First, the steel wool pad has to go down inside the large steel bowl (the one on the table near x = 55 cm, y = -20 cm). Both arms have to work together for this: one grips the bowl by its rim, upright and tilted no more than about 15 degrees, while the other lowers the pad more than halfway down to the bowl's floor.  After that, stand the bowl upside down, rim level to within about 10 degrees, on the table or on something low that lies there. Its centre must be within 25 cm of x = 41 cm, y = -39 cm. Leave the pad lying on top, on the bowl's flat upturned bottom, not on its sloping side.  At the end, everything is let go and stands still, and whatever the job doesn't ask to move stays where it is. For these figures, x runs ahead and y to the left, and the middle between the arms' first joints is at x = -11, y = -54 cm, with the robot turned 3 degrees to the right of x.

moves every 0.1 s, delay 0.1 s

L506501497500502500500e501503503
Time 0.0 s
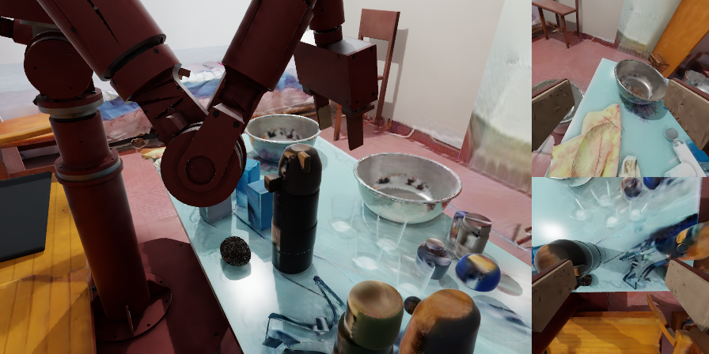C529 R529555384522596514543503410074e484542343 L428572566583540538551470420074e312522500

L519503492502506501500e506511512
L538504482504512501500e512521522
L555506471508518502500e520528534
L564506461511524502500e527533544
L566507455516529504500e535533553
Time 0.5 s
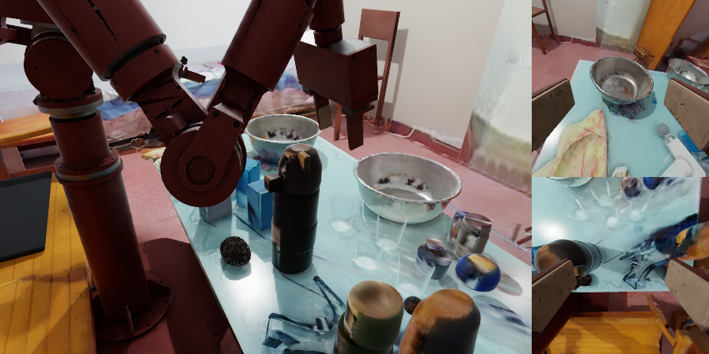C529 R529555384522596514543503410074e484542343 L451574551591539518526483405074e321531514

L562511451519531506500e542530560
L553518454526533507500e547524564
L541526464531535509500e551515567
L527534481534534511500e553506567
L516540502536531512500e551496565
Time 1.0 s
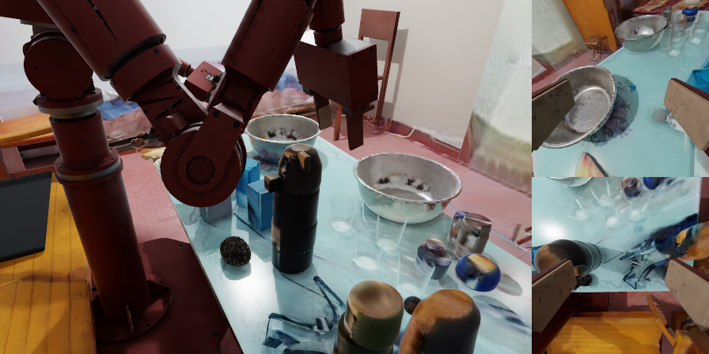C529 R529555384522596514543503410074e484542343 L476587527582555483462531413074e344541546

L507543525537529513500e548488561
L500540545537525514500e543482555
L495534558534520514500e537478548
L492526565530517513500e529477540
L492516563524512512500e522479531
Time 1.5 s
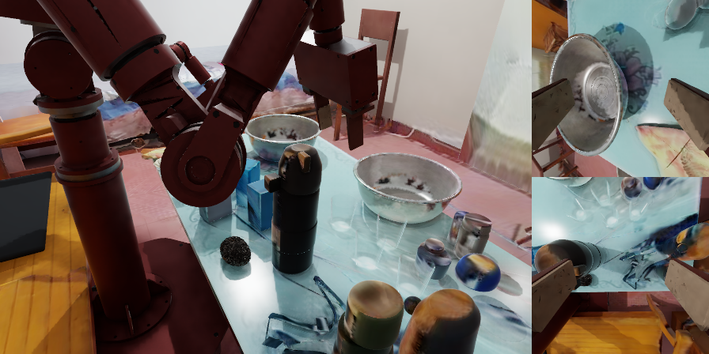C529 R529555384522596514543503410074e484542343 L475608549557582496421554473074e365535573

L494508551517507509500e516483522
L497503531510504505500e508490513
L499500512504501502500e503496504
L500499504
L500499502
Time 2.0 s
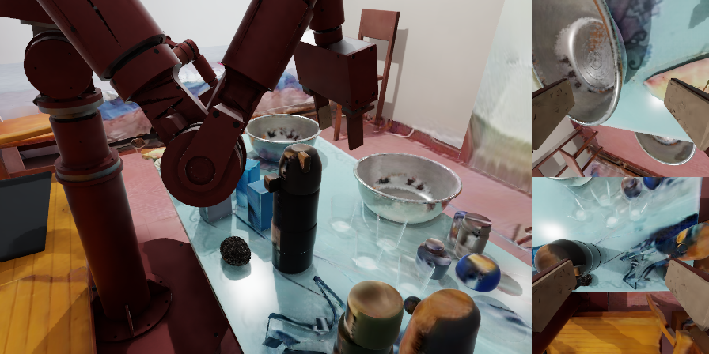C529 R529555384522596514543503410074e483542343 L472611563550587507414550488074e371529581

L501499502
L501499502
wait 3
R499504499499498500500e497501497
R494515498497492500500e487504489
R487529496495485499500e474506479
R478541493494479500500e463507469
R468549491493475501500e455504463
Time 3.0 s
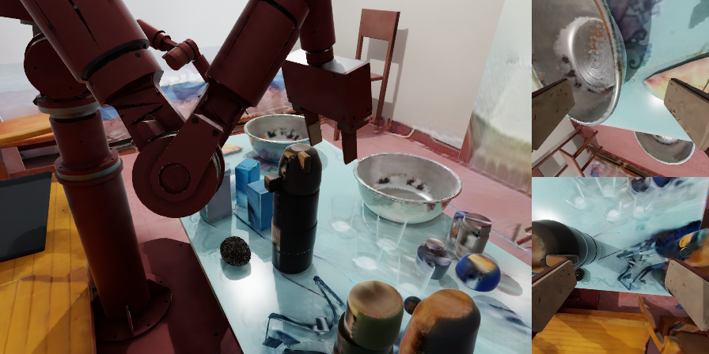C529 R524566383521597512562497422074e473543335 L472611563549587507414550488074e371529581

R458554489494471501500e449499458
R447555488495469503500e446493455
R439552486496469504500e448486457
R435545486498470505500e452481459
R435536487500474505500e458478464
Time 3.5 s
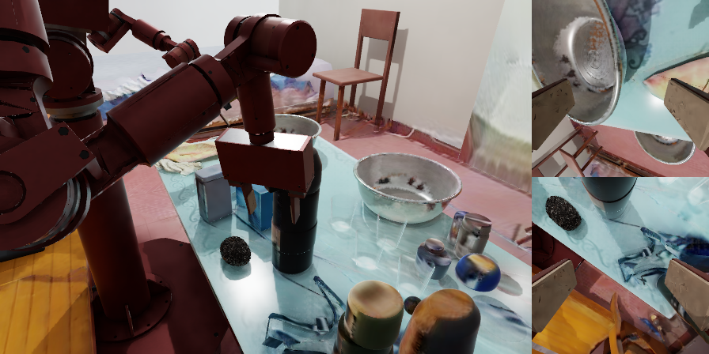C529 R496594377509599513595496471074e449539314 L472611563549587507414550488074e371529581

R441527489501479505500e466478470
R453519490501484504500e476482478
R472510494501491502500e486488487
R489503497e495496496
R498501499
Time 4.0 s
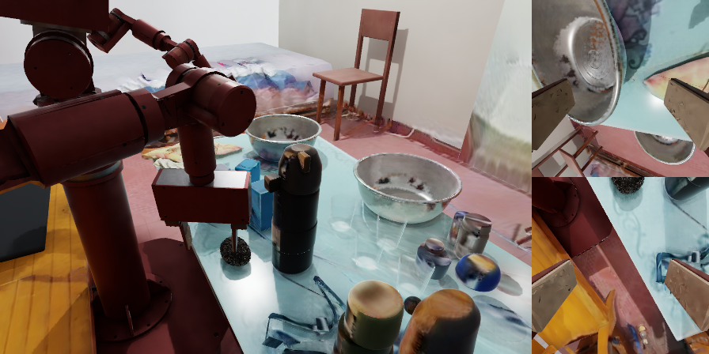C529 R475602373500599516600501495074e436531303 L472611563549587507414550488074e371529581

hold
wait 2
R501506508501498499500e502504505
R505520527504491497500e505513515
R508535550507483494500e510522527
R508543564507479491500e514526535
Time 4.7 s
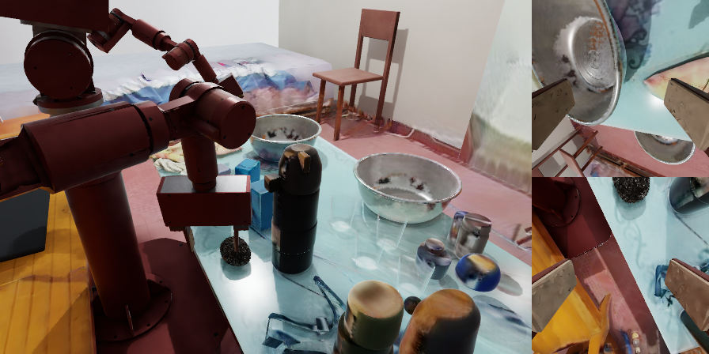C529 R477612384501598521599496510074e438535308 L472611563549587507414550488074e371529581

R507541567507476489500e516524537
R505532558506478489500e515518532
R503518537503486492500e511511521
R502506515501495497500e505504509
R501501503
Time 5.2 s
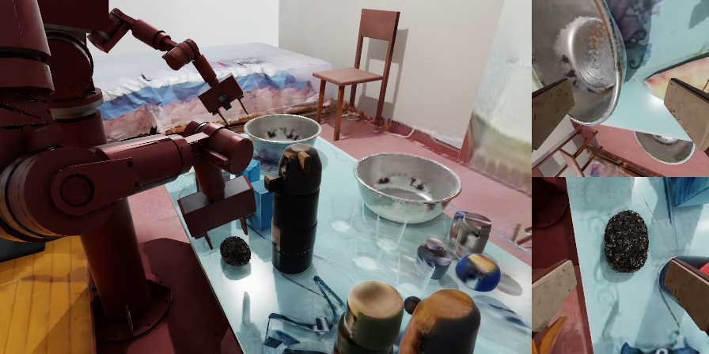C529 R479626408508595531590480539074e443544321 L472611563549587507414550488074e371529581

hold
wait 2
R502505502500501499500 L503505500
R503510505501502498500 L506510501500501500500
R501506504 L505507500
R501506503500502499500 L505507500500501500500
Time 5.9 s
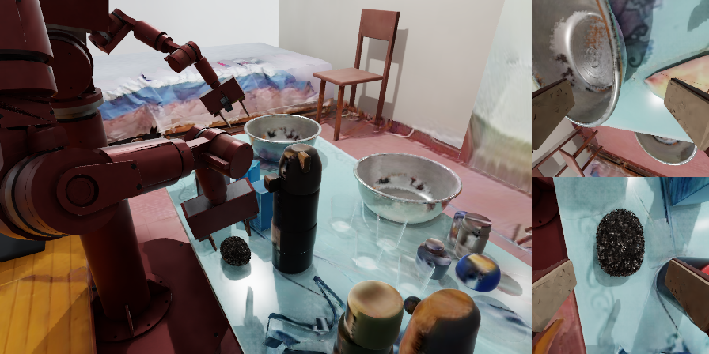C529 R480628409510594531590478537074e443544323 L474614565549587508414550488074e372530580

R503510504 L507510501
R502507504 L505507500500501500500
R501507503501501499500 L505507500
R502510504 L507510501500501500500
R501508503500501500500 L505507500
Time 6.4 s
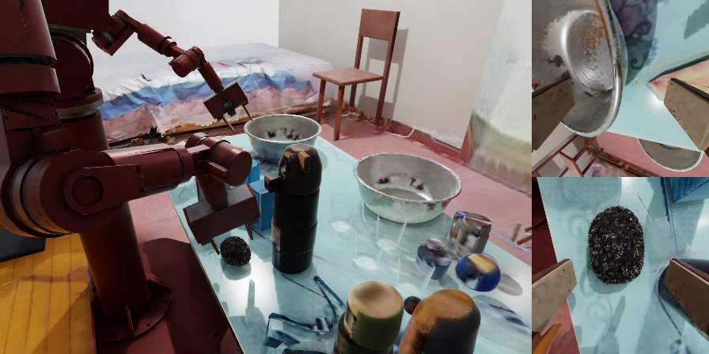C529 R481633411512594531591477534074e443545325 L477619565549587507414550490074e376530579

R501508503 L505507500499501500488
R502510503 L507510501500501500488
R502507502 L505506501
R501507503 L504506500500500499489
R501509504 L505509500500500500489
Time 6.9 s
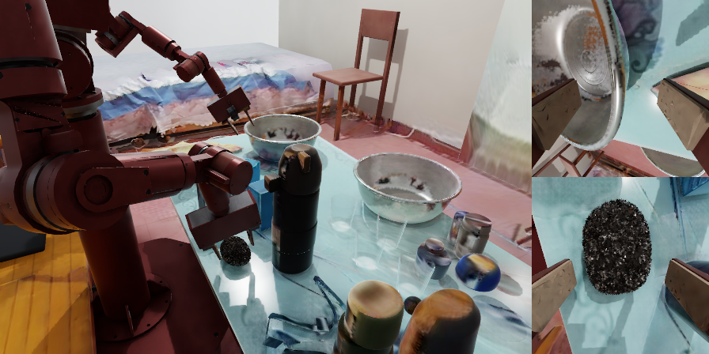C529 R481638412512594531591477534074e443546328 L480623565550587506414550491054e379531577

R501507503 L504508500
R501506502 L505506500
R501506502 L505507500
R501506503 L504507500
R501506503 L503506500
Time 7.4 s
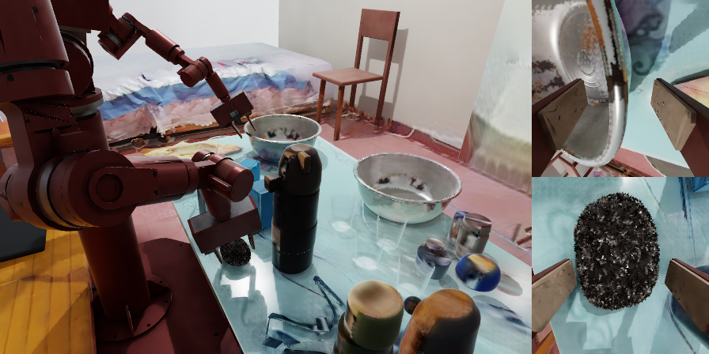C529 R482642413512594531591477534074e444547330 L482627565549587506414549491052e382532575

R501503502 L502503500
R500500500500500500460 L501501500500500499460
R500500500500500500460 L500500500500500499460
R500500500500500500460 L500500500500500500474
R500500500500500500460 L500500500500500500488
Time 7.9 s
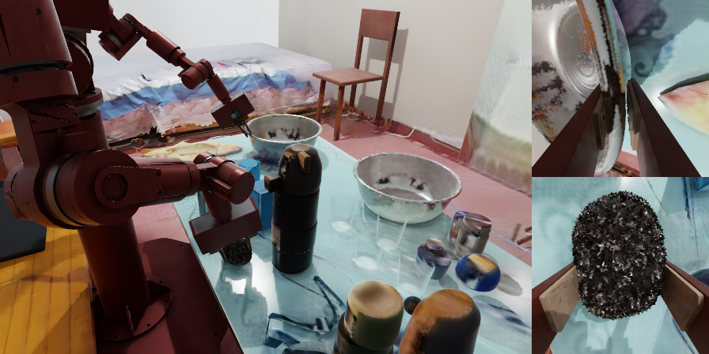C529 R482642414512594531591477534055e444547331 L483628565550587506414550492009e383533574

R500500500500500500460 L500500500499499500491
L500500500499500500491
L500500500500500500491
R500495499 L500495500
R499490498 L500490500
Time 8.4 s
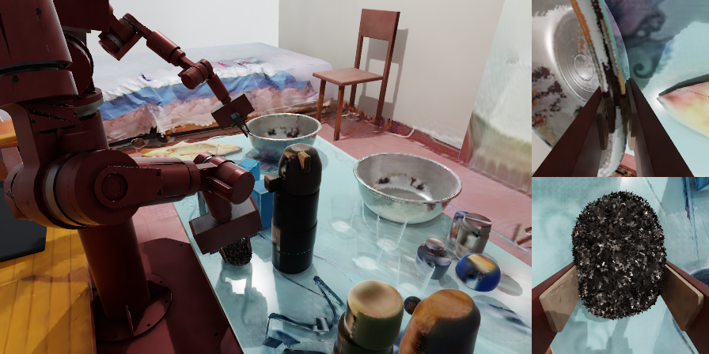C529 R482641414512594531591477534055e444547330 L482628565549587506413549491009e383532574

R499488498 L501488500
R499488497 L501487500
R499487498 L500486500
R499493499 L500492500
L501498501
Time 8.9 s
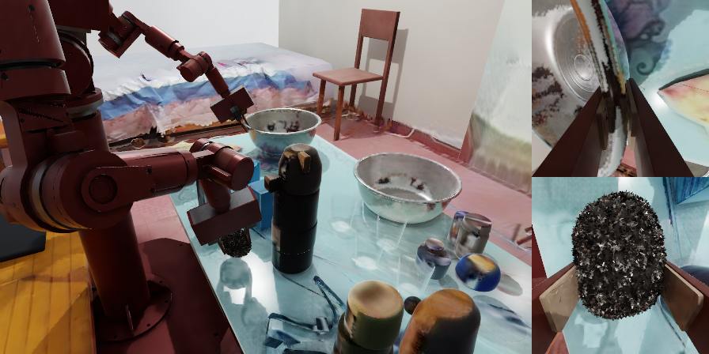C529 R482635414513594532591476534055e443546328 L482622565549587506414549491009e382531577

hold
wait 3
L509491483499503500491e508499499
L528467443498511499491e528495496
L540442403498521499491e547490493
L532431389500527500492e557484490
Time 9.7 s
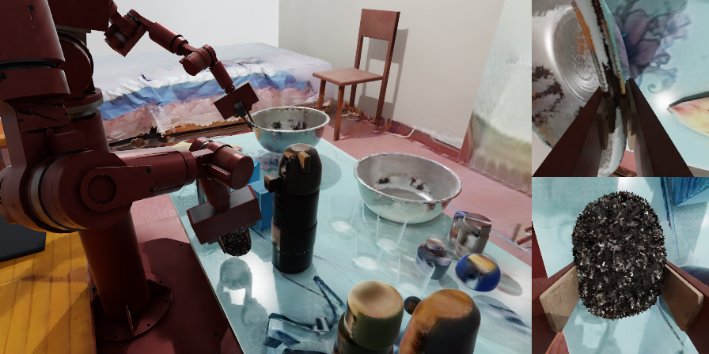C529 R482635414513594532591476534055e443546328 L491608542549587496413549504009e391528576

L515436403502526500492e551481491
L502459440502517500492e533485494
L500484479501506500492e512494498
L500497498
hold
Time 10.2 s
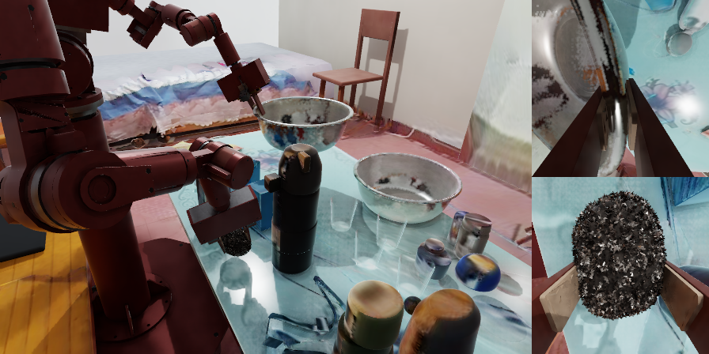C529 R482635414513594532591476534055e443547329 L495590515546588485417548528009e407523573

hold
hold
R500494507501501500490e498501504
R501478526504504501490e493504515
R502456548507508501490e489506530
R505436560508512502490e485507543
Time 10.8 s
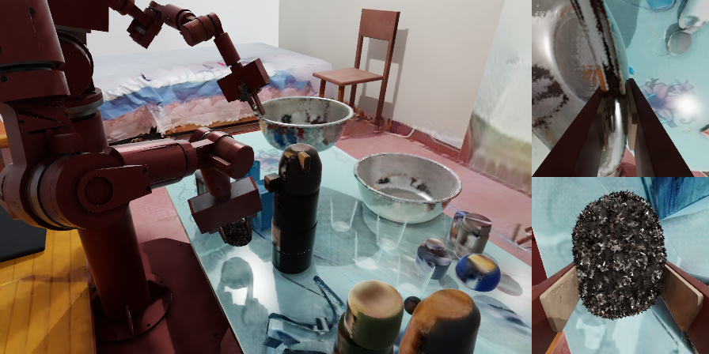C529 R482626424514592535593476526055e440547337 L495590515546588485417548528009e407523573

R508421560510516503490e481505554
R511413550511521504490e477500558
R512411535510524506490e477495560
R509417519509525508490e479490559
R506429505508525510490e480487553
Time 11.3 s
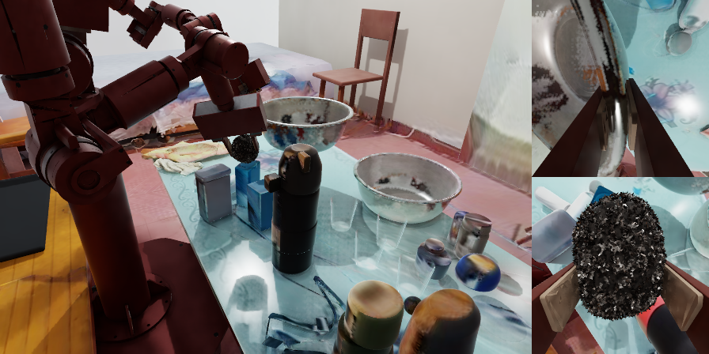C529 R487581446521587544597485483055e430547363 L495590515546588485417548528009e407523573

R502444496507523511490e483485544
R499460493506518509490e487487532
R498478495503510506490e492492518
R499492498501504502490e498497507
hold
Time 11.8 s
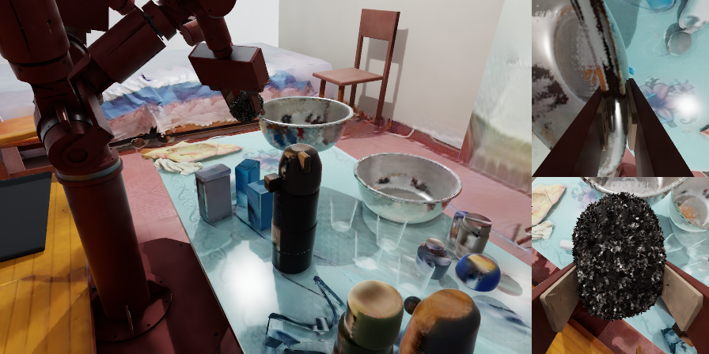C529 R488563443522587545590500456055e424542380 L495590515546588485417548528009e407523573

hold
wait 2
R501501504e503501501
R505502514501498500490e511502504
R510503527502497500490e520504508
R514504538503497500490e529504511
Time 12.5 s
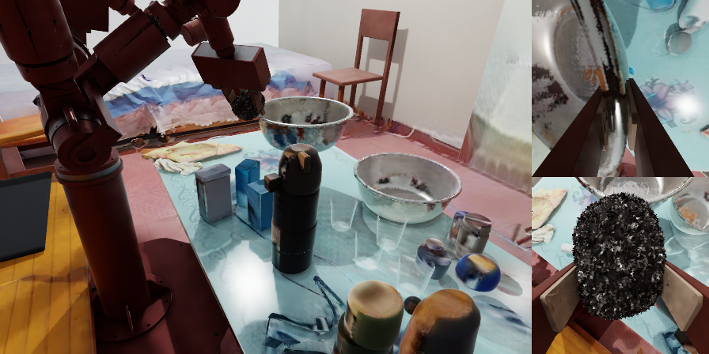C529 R490563450521586547590501457054e429542382 L495590515546588485417548528009e407523573

R517505545503497500490e536503514
R520505549502497500490e543501516
R522505549e547498518
R525506547500498500490e548495518
R529506543e549491519
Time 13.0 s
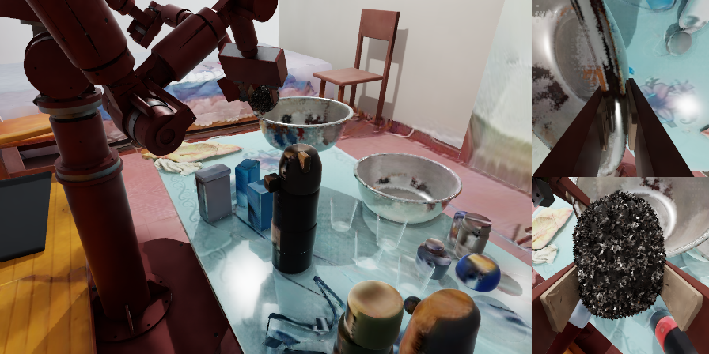C529 R500567476518585550592503461054e450542390 L495590515546588485417548528009e407523573

R531505538499501499490e547488517
R531505531497503499490e543485516
R530504524497503499490e538484514
R527502517498503499490e531486510
R522501511499503499490e522489507
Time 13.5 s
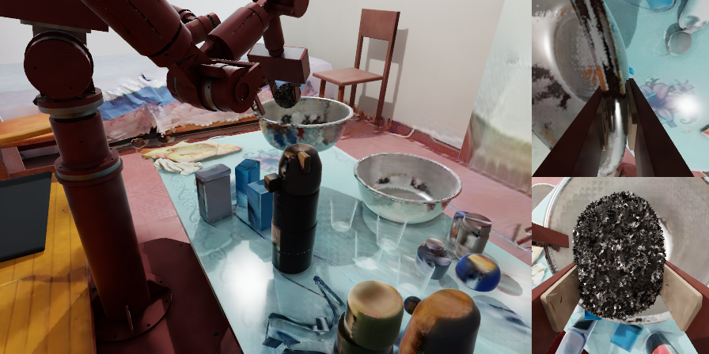C529 R516570491521586546590501457054e471536398 L495590515546588485417548528009e407523573

R514500506e513493504
R505500502e505497502
hold
hold
hold
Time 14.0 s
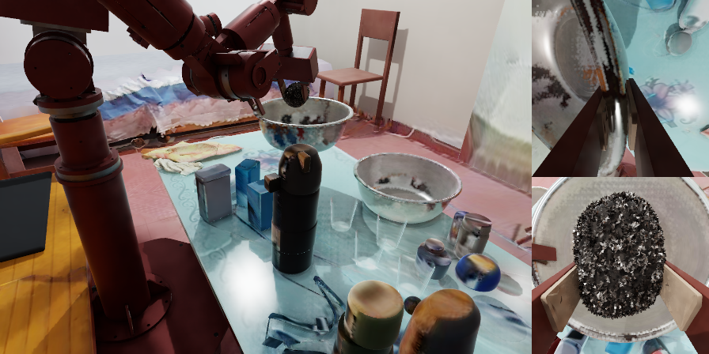C529 R519570493522586546590501456054e476533400 L495590515546588485417548528009e407523573

hold
R501502502e501499501
R504508506e501497504
R507517511e501496506
R508525516e502494508
R509530517e502492510
R508533516e502492510
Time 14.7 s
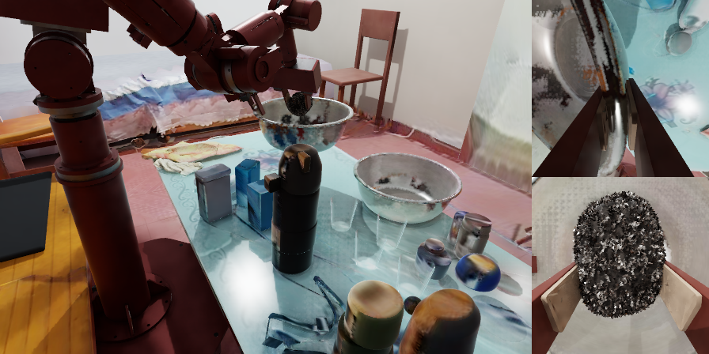C529 R523582499522586545590501455054e476531403 L495590515546588485417548528009e407523573

R506536514e501491510
R505535511e501491510
R502533507e501492509
R501528504e501493508
R500521502e501494506
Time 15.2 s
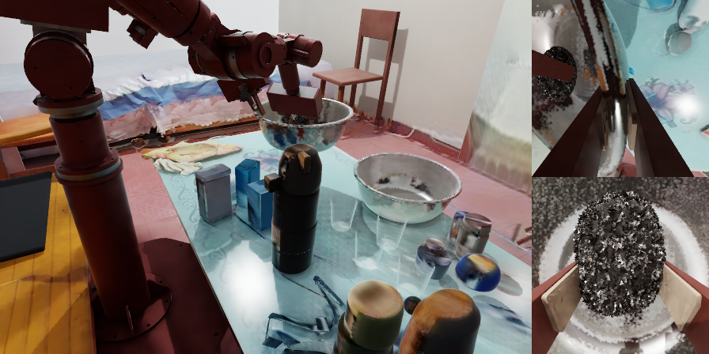C529 R525600504522586545590500455053e477527407 L495590515546588485417548528009e407523573

R500512501e501496504
R500504501e501498502
hold
hold
hold
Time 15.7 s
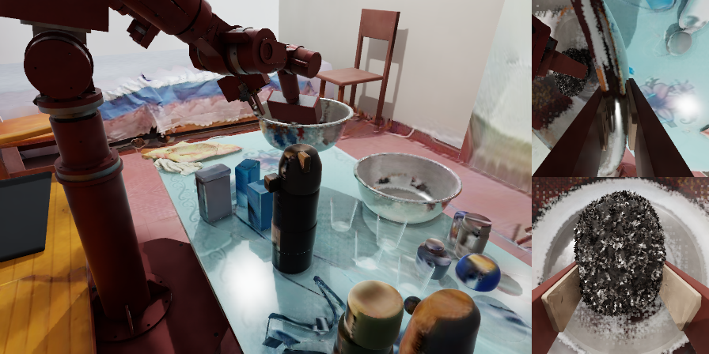C529 R525603504522586545590501455053e477526408 L495590515546588485417548528009e407523573

hold
R499498500e499500500
R498494500e499502498
R497489499e498504496
R497483497500499501490e497506494
R496478494e495508492
R494474492501499501490e494511490
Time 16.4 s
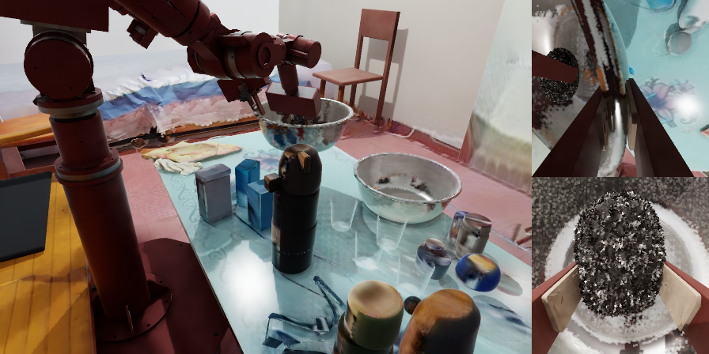C529 R524594504521586546590501457053e476529406 L495590515546588485417548528009e407523573

R493472488e493512488
R492470483e492512487
R490468479e492512486
R489468475e491512485
R488469471e490512485
